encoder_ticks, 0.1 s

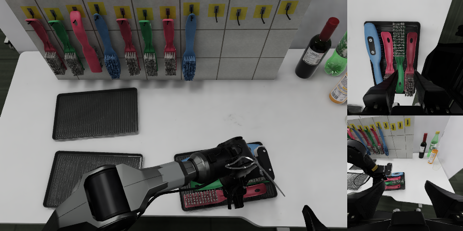R joints 7 1 -29 4 64 0, 102 -283 259, 86 16 -48, 13 -99 -10, 99. L joints -65 128 -102 2 65 13, 196 -116 78, 2 -7 -100, -98 -18 0, 37. Camera -6 -2 853, 46 4 -89, 3 -100 -3
2122,2056,1718,2095,2772,2044,99,1307,3503,883,2066,2785,2201,37

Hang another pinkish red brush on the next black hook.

2122,2056,1718,2095,2772,2044,99,1302,3514,900,2066,2758,2196,38
